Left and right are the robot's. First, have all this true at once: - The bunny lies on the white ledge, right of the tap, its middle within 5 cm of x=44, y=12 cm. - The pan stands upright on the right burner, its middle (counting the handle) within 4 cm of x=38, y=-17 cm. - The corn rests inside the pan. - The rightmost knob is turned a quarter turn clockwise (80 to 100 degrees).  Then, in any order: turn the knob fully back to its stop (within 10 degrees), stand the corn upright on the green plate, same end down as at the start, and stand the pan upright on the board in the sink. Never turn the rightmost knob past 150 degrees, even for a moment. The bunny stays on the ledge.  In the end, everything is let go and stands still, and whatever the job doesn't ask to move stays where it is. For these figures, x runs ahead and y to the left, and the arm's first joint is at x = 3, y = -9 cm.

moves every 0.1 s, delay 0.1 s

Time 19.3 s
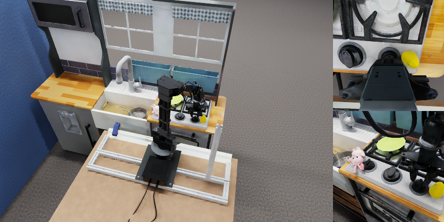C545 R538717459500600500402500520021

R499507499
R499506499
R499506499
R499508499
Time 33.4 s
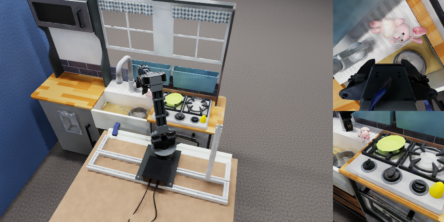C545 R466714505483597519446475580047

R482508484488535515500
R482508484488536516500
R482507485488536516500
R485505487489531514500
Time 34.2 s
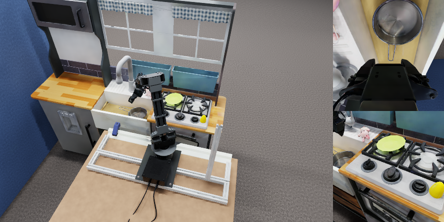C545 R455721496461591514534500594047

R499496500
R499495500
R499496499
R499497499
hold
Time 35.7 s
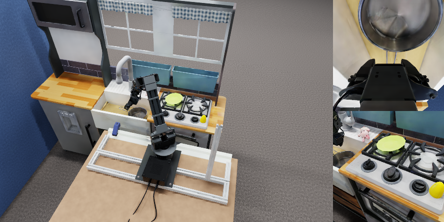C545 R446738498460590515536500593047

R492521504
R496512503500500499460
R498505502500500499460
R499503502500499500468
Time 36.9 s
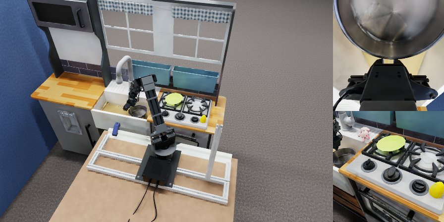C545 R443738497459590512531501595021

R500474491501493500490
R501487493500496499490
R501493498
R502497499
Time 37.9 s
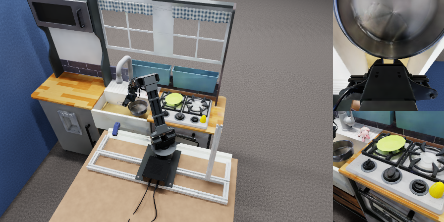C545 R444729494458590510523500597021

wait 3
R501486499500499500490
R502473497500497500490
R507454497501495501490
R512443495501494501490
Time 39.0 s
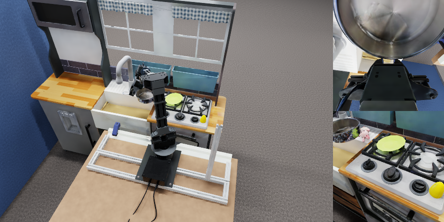C545 R459704488457590500498499600021

R563495489499486500490
R564495490500486500490
R565497491500486500490
R565499492500486500490
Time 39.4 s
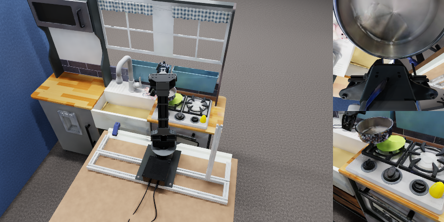C545 R485702483459590489473500596021

R565503495500488500490
R565507498500490500490
R563512498499490500490
R561513498500490500490
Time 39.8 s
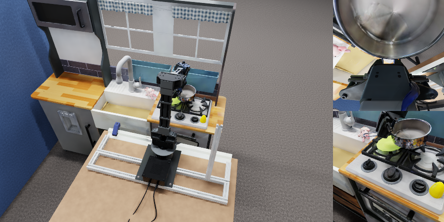C545 R512703479463591481453500588021

R539521499500494501490
R519529501
R507527502
R502523501
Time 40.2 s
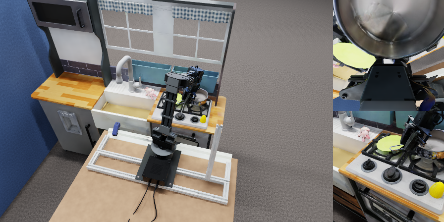C545 R526710478464591478448499585021

R501513501
R500507500
R500506500499500500515
R500506500499500500515
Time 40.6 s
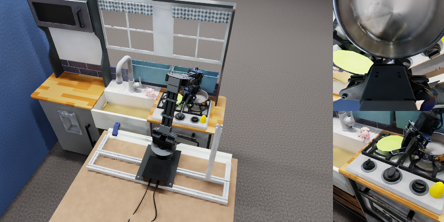C545 R526713479464591479447499585022

R500506500499500500511
R500506500
R500504499
R500503500
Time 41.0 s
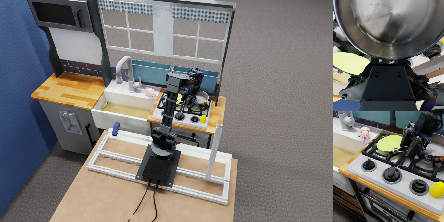C545 R527714479464591479447499585034

hold
hold
hold
hold
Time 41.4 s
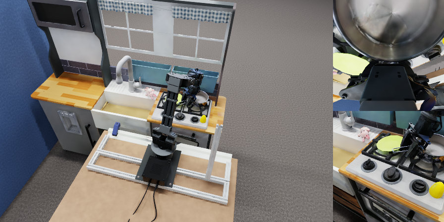C545 R527714479464591478447500585034

R502489501
R504478503
R513468498503499497500
R521462494506499493500
R530474479511499487512
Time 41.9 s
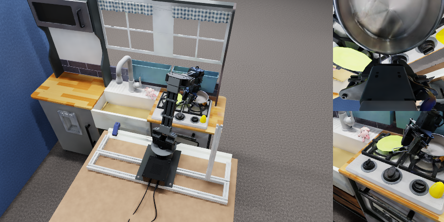C545 R528708478466591476446502584034

R536490467514498482512
R534497461512499483513
R531498463512499484508
R522497473509500488507
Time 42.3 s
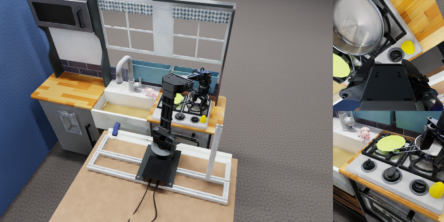C545 R543705466489599493443500582050

R515496480506500492500
R508497491503499495500
R502496497
R500496500
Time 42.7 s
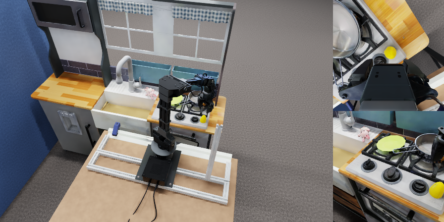C545 R549705459499600499442501582055

R500497500
R500497500
R500496500
R500498500
hold
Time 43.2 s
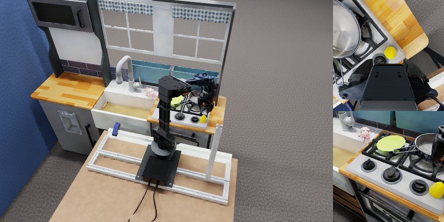C545 R549704459500600499442500582055

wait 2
R500511500
R500523500
R499532498
R498537498
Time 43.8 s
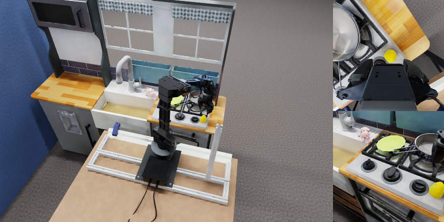C545 R549708460503600502442500582055

R497532498498500503500
R497523499499500503500
R499513500499500502460
R498507499499500501460
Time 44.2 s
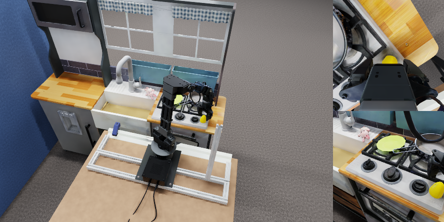C545 R550718459503600501442501581048

R498504500499500501473
R498503500500501502490
R498504499500501502490
R499503499499501501490
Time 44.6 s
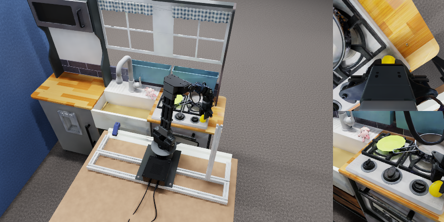C545 R550719459502600501442501581025

R498491500
R499479500
R500462500
R501451502
R504454506504499497490
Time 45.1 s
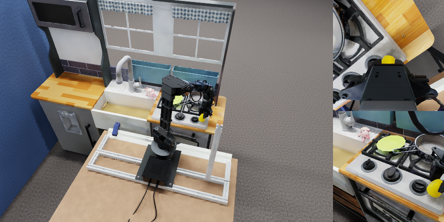C545 R548712457498600496443502582025

R503466504503500498490
R502481502
R502490502
R501494502
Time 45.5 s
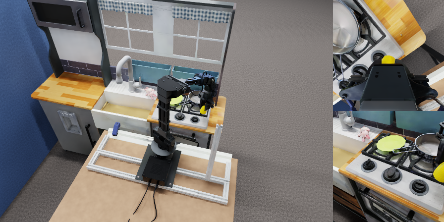C545 R548702458499600498443501582025

R501494502
R502494502
R501496501
R500497501
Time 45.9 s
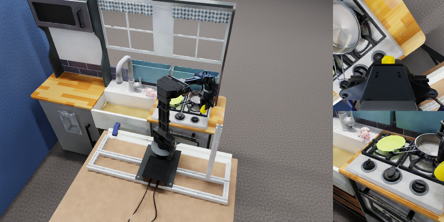C545 R549701458499600499443501582025

hold
hold
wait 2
R499500511500505500490
R497499522500511500490
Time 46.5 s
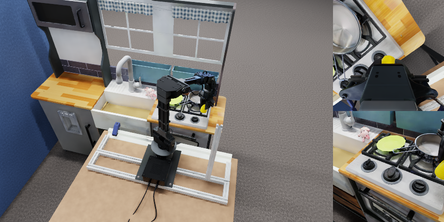C545 R549700459500600500444500583025

R494500538499518500490
R492503549498524501490
R490505553499525501490
R491507553499526501490
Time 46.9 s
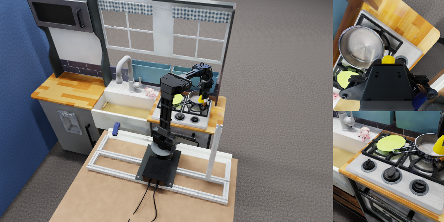C545 R547697475501600502473498596025

R494521536498516501490
R496535520498505500490
R498537508498502500490
R499533501
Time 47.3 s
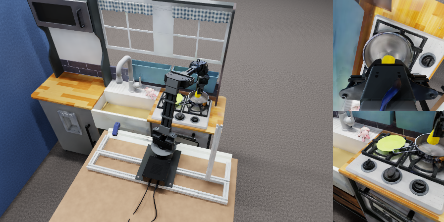C545 R545704488500600502493498600025

R499527498
R498524497
R498517498
R498511498
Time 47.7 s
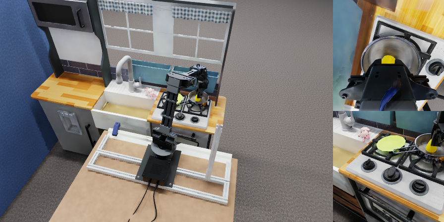C545 R545711489501600502494498600025

R498508498498501501520
R498507498498500501520
R498507498498500501513
R498506498
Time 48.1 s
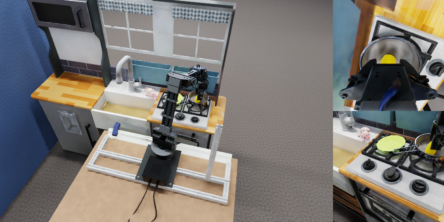C545 R545712489501600502494499600043

R499504499
R500502500
hold
hold
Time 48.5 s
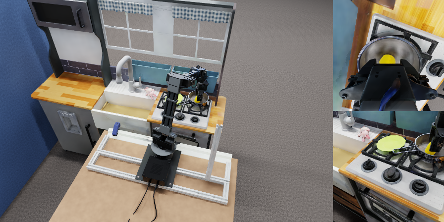C545 R545713489500600500494500600043

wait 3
R500488500
R500477500
R499464492501501499500
R499455486503503498500
R495470467503506498492
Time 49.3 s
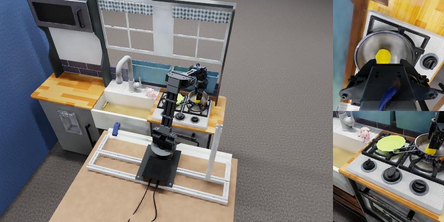C545 R543707486498600498494502600043

R492490451502508499492
R492502444500509500489
R493503447501509499493
R494514464501506499495
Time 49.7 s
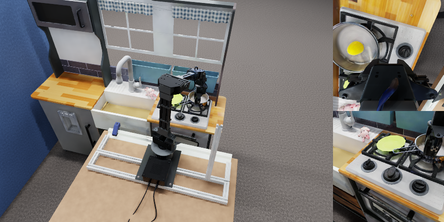C545 R539704468499600499504501600032

R497524479501504499500
R499530491
R500531497
R500525499
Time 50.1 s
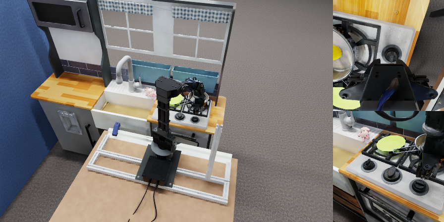C545 R538713461502600501507499600029

R500519498
R500509499
R500503499
hold
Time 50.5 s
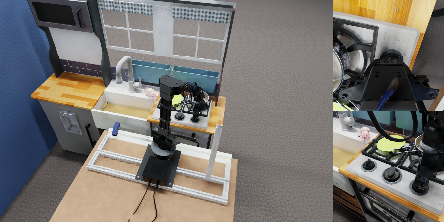C545 R538720461501600500507500600029

hold
R501500500501501500471
R500500499501501500471
R500500500500500500486
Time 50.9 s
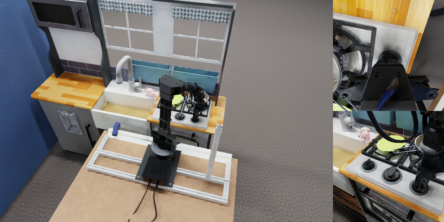C545 R539720459501600499509501600011

R501499503501500500493
R501499502501500500493
R500500501501500500493
R500500501501479500493
R500500501500459500493
R500500501501452500493
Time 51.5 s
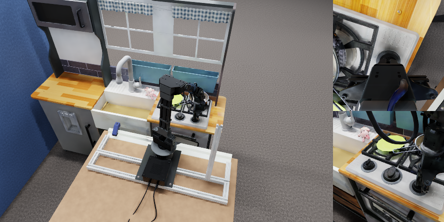C545 R539720459501600499488501599008

R500500500500449500493
R501500500500450500493
R500500500500450500493
R500500499500454500493
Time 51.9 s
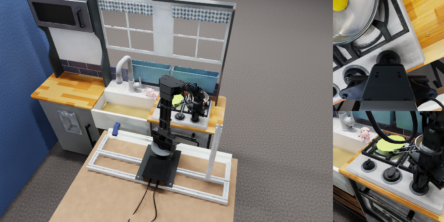C545 R539720460501600499421501562008

R501500499500457500493
R501500499500477500493
R501500499500496500493
hold
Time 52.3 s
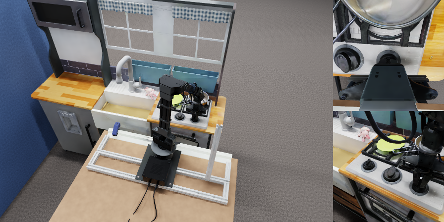C545 R539720460501600499402501520008

hold
R501500500500499500521
R501500500500499500521
R500500499500500500515
hold
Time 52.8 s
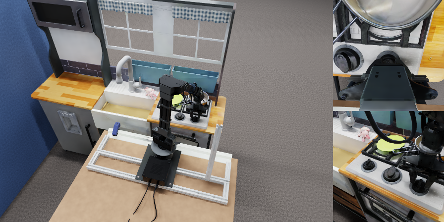C545 R539720460501600500402501519026

hold
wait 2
R500487500
R500476500
R502460505
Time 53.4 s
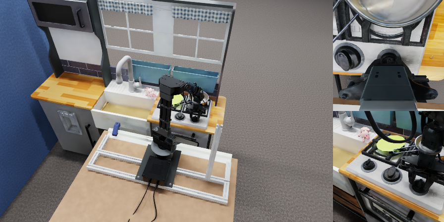C545 R538719459500600498402500519027

R504446512
R507458531502511498509
R510473548501522498509
R508487554500521500511
